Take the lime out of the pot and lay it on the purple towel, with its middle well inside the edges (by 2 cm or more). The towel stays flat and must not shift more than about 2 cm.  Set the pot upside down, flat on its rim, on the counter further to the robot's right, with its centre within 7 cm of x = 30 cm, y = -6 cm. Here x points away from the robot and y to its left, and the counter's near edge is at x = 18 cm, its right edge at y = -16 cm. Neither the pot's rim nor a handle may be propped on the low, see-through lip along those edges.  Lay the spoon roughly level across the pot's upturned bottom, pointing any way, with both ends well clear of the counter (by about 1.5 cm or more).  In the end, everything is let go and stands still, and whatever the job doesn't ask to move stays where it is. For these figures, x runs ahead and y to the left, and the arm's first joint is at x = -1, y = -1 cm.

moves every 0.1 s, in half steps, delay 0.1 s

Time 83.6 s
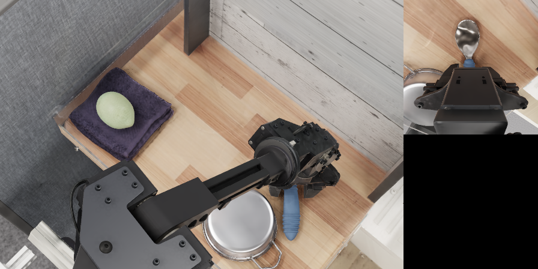C567 R528691306500600501400500506037

R500510498
R498508498498500502463
R498504500500500502463
R500502500500500500477
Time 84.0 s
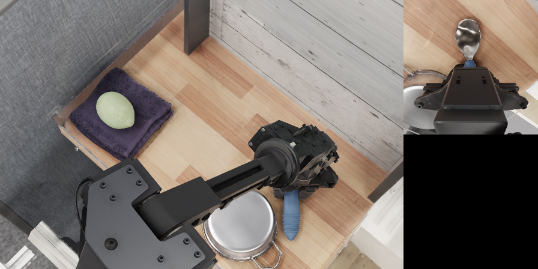C567 R528693306500600501400499506021

R500502500500500500481
R500502500500500500481
R500502500500500500481
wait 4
R500464500
R500426502
R477424491
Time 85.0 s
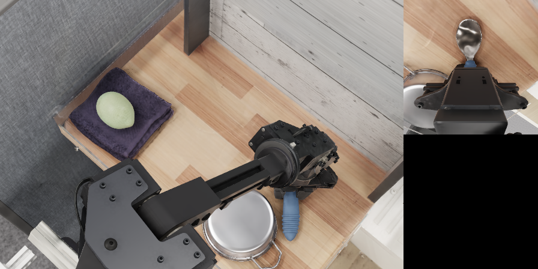C567 R527691305497600500400498506020

R460436486
R449454483
R444470480
R444480480
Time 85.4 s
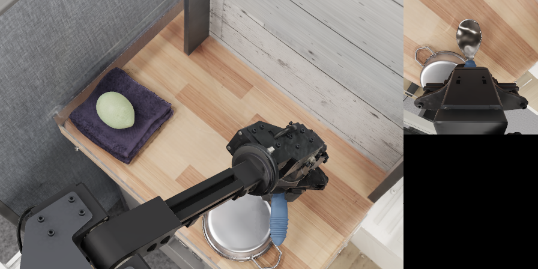C567 R521681302499600501400499506020

R450486480
R460486486
R477498497
R488510501
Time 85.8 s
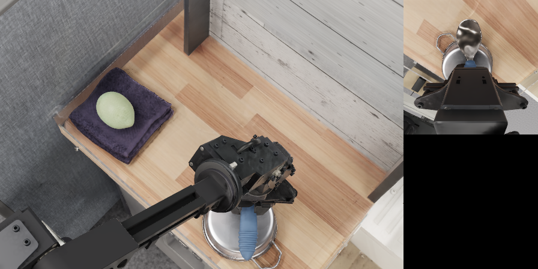C567 R512680298498600500400498506020

R494514501
R494512501
R494510501
R492514502
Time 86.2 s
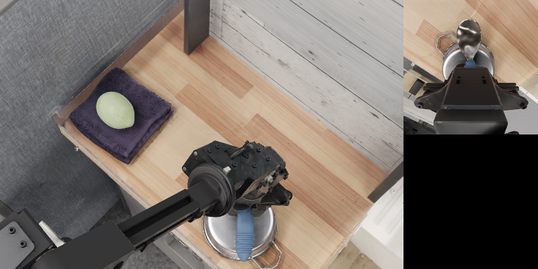C567 R512682297500600502400499506020

R492514502
R494512501
R494506501
R497500503
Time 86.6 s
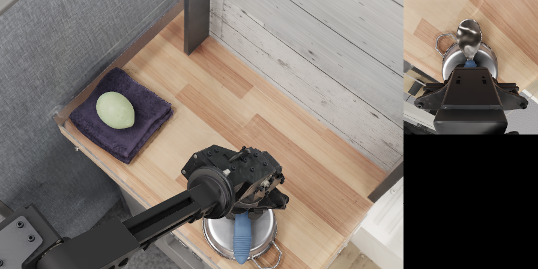C567 R511685297499600501400499506020

R497496505
R497498503
R497498503
R497498505
R498498502
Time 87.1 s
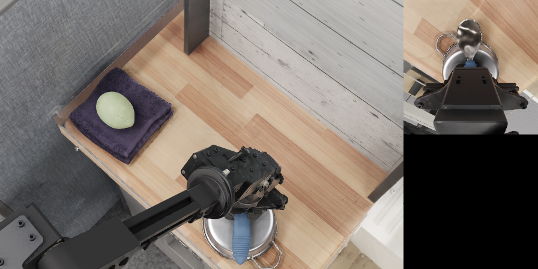C567 R511685297499600501400499506020

hold
hold
hold
R500498502500500500521
R500498502500500500521
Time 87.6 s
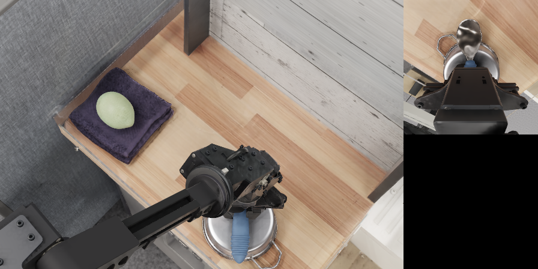C567 R510685298499600501400499506021

R502470502500500500510
R502444502500500500495
R502426498502500498515
R499420496503500497518
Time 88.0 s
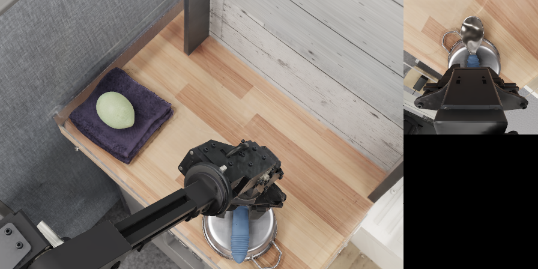C567 R509680297497600499400497506037

R495420489503500497515
R494420483503500495506
R499450488
R503478497
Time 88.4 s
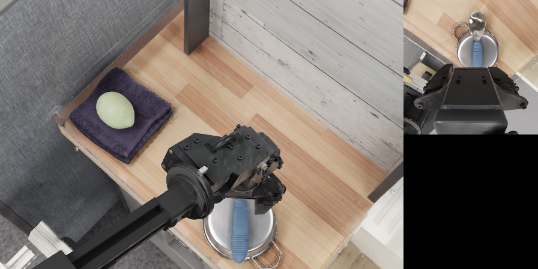C567 R507667295497600500400497506055

R504494499
R504494499
R504494499
R504494499
R503496497
R503498497
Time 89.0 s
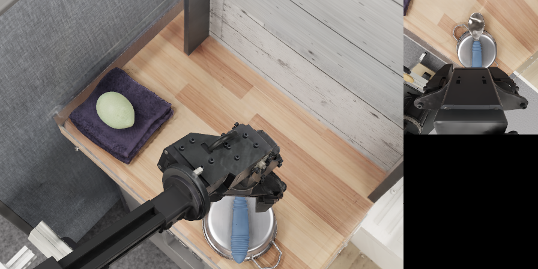C567 R507665295498600501400498506055

hold
hold
hold
hold
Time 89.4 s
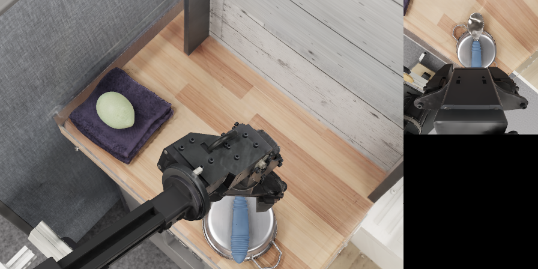C567 R508665295498600501400498506055

hold
hold
hold
hold
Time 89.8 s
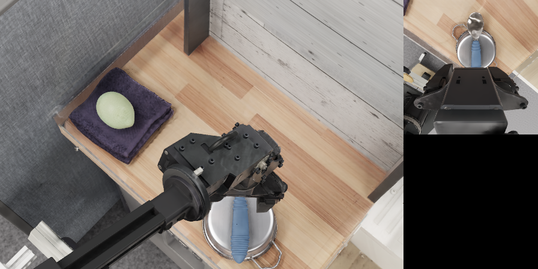C567 R508665295498600501400498506055

hold
hold
hold
hold
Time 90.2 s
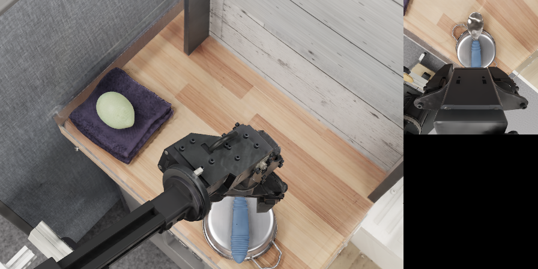C567 R508665295498600501400498506055

done
